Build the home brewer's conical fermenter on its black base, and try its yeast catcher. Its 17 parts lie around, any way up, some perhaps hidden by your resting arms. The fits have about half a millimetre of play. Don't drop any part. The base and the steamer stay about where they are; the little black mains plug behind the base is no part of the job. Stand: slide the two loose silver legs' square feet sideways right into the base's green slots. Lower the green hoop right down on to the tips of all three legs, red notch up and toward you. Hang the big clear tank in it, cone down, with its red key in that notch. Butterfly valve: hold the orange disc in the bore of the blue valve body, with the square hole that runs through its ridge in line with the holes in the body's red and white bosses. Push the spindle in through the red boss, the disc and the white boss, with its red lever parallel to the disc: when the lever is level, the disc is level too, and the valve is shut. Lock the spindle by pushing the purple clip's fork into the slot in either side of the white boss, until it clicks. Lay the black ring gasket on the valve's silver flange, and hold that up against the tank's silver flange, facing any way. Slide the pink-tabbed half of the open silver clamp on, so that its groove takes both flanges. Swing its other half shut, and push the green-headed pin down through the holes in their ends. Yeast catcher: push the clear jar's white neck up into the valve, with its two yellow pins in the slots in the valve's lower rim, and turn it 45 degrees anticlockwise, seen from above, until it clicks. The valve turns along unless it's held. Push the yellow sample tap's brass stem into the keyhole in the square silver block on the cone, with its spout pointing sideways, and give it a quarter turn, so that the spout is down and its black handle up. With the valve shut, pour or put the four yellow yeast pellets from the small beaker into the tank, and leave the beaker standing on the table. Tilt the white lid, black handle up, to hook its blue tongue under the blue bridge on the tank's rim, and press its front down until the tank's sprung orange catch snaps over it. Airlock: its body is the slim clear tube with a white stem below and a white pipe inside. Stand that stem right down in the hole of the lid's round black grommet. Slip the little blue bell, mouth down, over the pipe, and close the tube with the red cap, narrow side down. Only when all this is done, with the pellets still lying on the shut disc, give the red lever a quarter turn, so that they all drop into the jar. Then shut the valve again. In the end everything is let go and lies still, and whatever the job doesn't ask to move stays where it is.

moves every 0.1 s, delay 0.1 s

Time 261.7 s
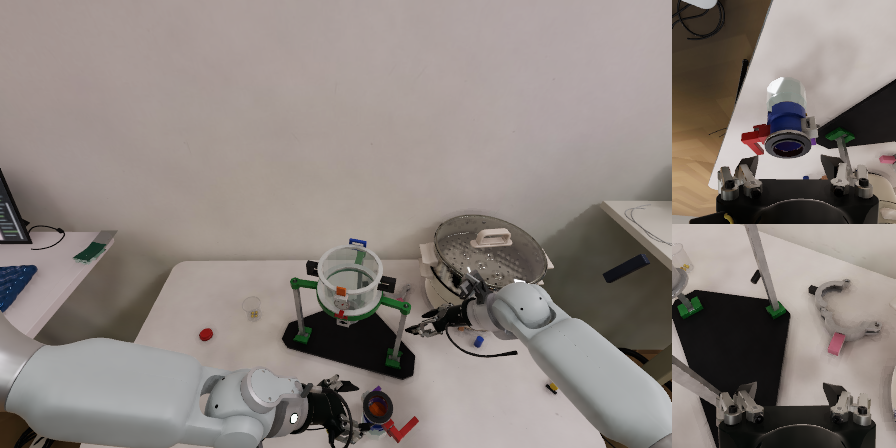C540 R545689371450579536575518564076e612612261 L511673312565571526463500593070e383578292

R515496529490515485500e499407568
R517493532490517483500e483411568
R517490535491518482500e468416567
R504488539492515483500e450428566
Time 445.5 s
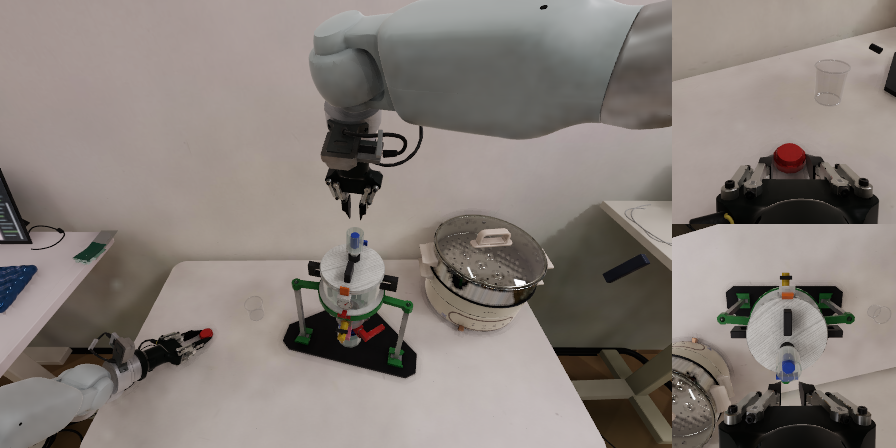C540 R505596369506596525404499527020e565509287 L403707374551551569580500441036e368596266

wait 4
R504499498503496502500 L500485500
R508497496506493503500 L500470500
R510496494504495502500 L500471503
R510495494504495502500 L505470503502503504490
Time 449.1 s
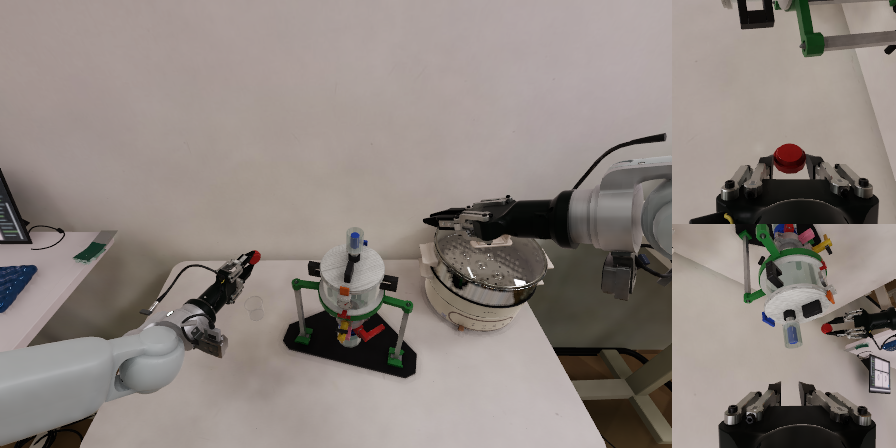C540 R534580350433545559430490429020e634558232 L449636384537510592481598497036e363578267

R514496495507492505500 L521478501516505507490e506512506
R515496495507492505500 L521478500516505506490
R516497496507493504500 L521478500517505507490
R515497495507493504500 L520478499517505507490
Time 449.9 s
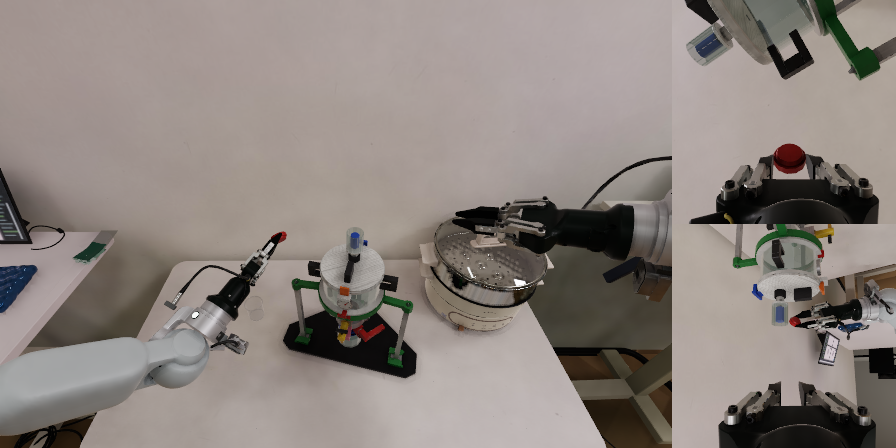C540 R542576345417527549449500414020e635567224 L467617382552476582466582546036e369585274

R502501500 L519479497517504506490
L520479496517505506490
L521480495517506507490e508514504
L519480497517505507490e507517502
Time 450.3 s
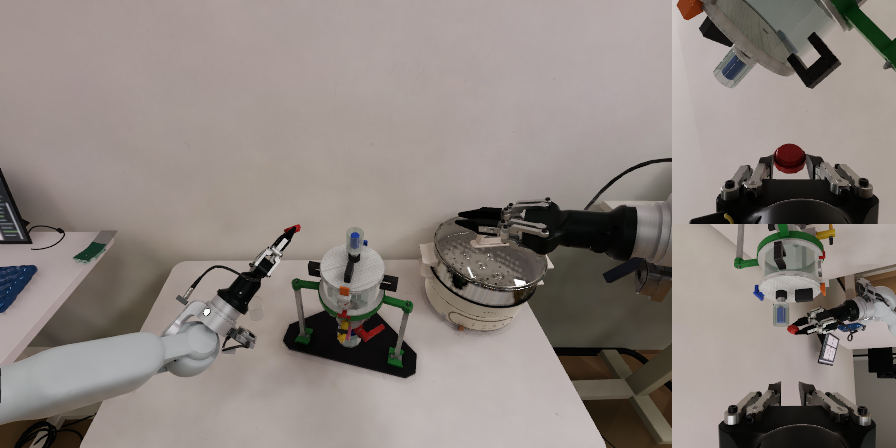C540 R542576345417527549449500414020e635567224 L477609379562462569464564568036e372589277

L517482497516504505490
L519482495517505506490
L520485495517505507490
L519485495517504506490e511519503
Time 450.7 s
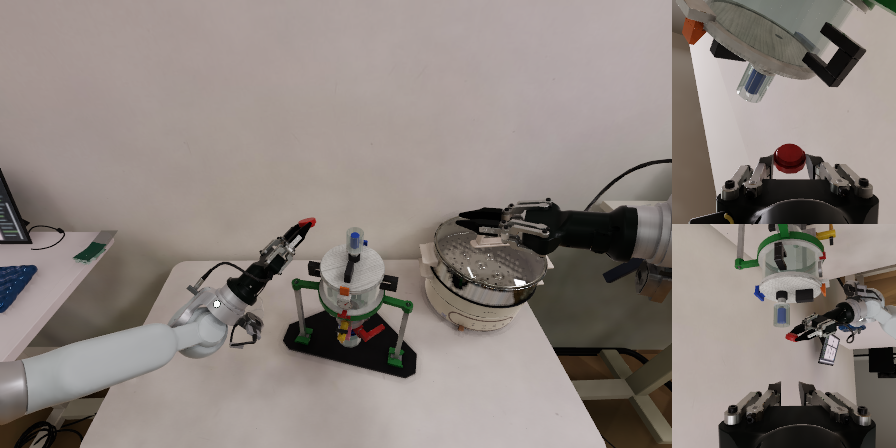C540 R543576345417527549449500414020e635567224 L485602375570453553465542584036e376594279

L521488494517505506490e513520504
L521490494516505506490
L522493495516505506490
L523495495516505506490
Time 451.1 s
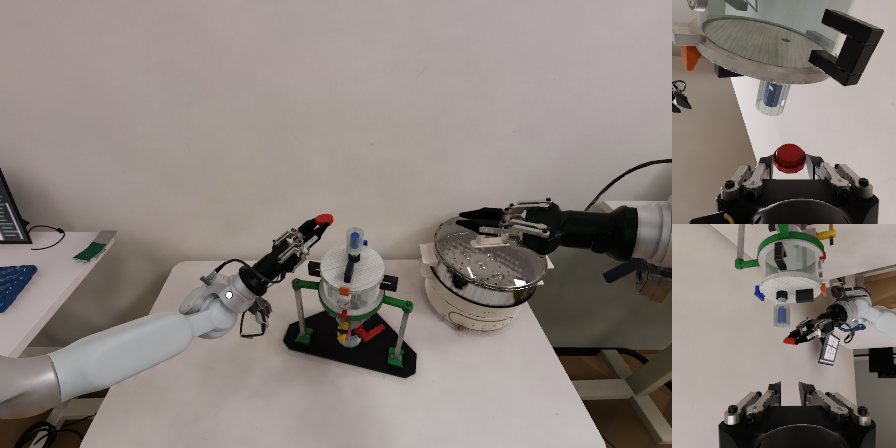C540 R543576345417527549449500414020e635567224 L495599371579449535470517594036e381600282

L514497499510502504490
L510500501505500502490
L512501500504500501490e510518498
L514501499503501501490e513521497
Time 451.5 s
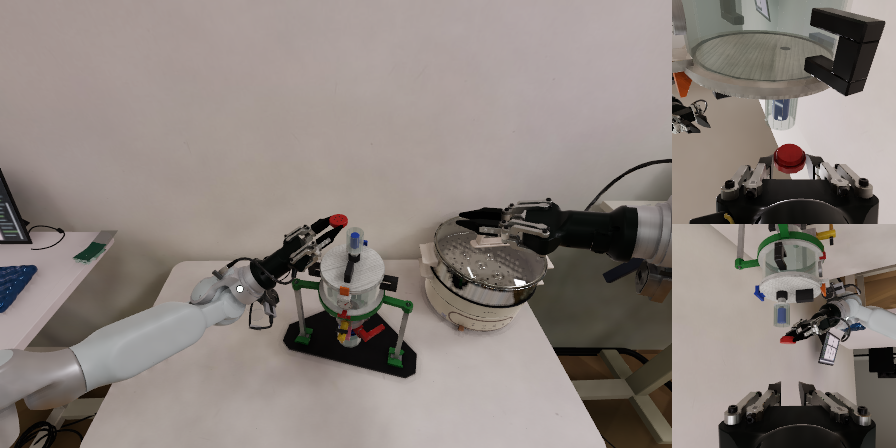C540 R543576345417527549449500414020e635567224 L501599369582449526473505596036e386604284

L509500502502500500490
L506500503502500500490
L507500501
L507500500502501501490e509517495
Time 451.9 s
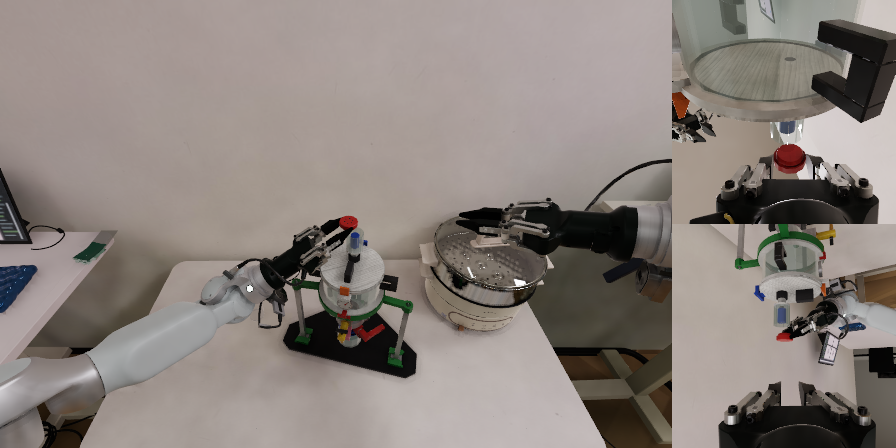C540 R543576345417527549449500414020e635567224 L505600369583449524474503596036e390610283

L507500500503500501490e511520493
L504499502
L503500502501500500490
L501499501e505509497
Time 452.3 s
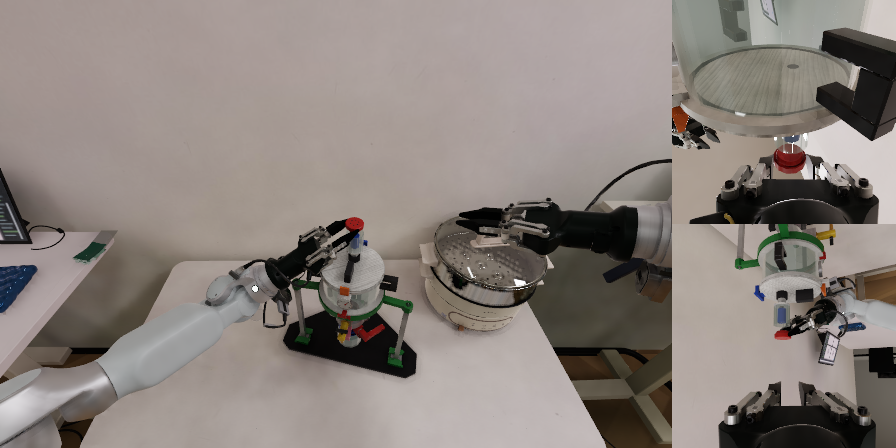C540 R543576345417527549449500414020e635567224 L507600369583449522474500597036e393614282

L500498502e504508496
L498498502
hold
hold
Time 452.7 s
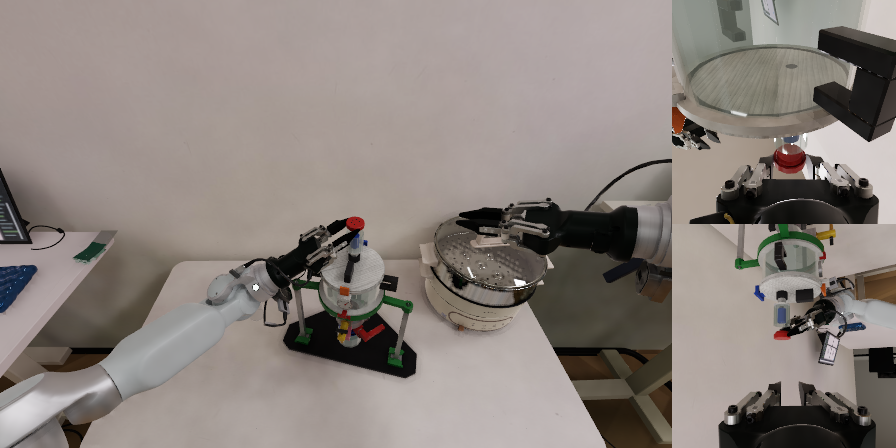C540 R543576345417527549449500414020e635567224 L507600369584449522475499597036e394616281

hold
hold
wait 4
L501503500500500498490
L501507501500500496490
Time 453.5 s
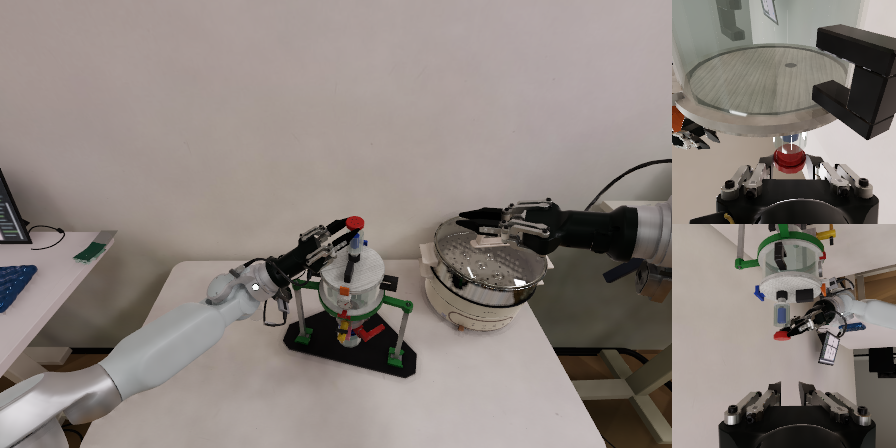C540 R543576345417527549449500414020e635567224 L507600369583449521475499597036e395617281

L501509501499500497490e514519492
L499508502e512519490
L497505502
L498506501
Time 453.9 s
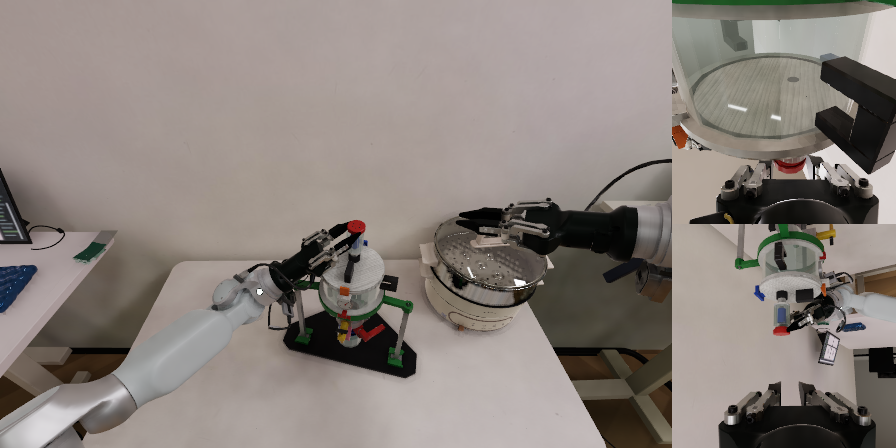C540 R543576345417527549449500414020e635567224 L508603369582447522475501597036e399622279

L499506500
L500506500e511515491
L500504500e510514492
L498504501
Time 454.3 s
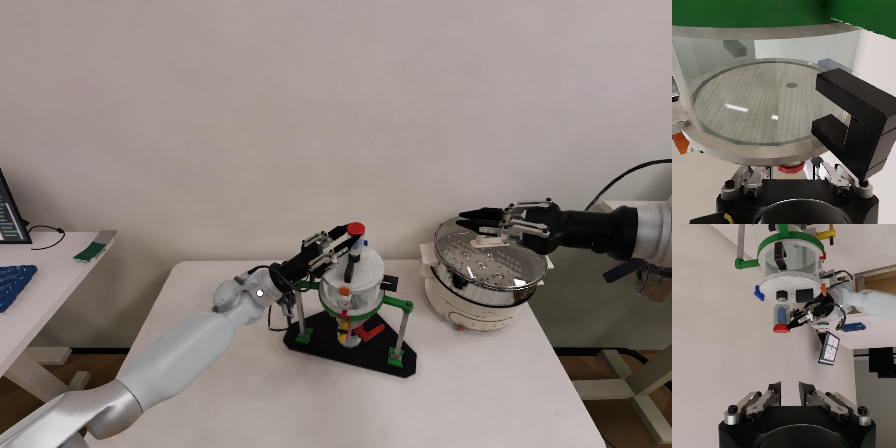C540 R543576345417527549449500414020e635567224 L508604369582446521475500597036e401625277

L499504501
L499504501
L500504500
L500504500
L500503500
L500503500
L500503500
L500503500
L500503500
L500503500
L500503500
L500503500
L500502500
L500502500
L500503500500500500514
L500503500500500500510
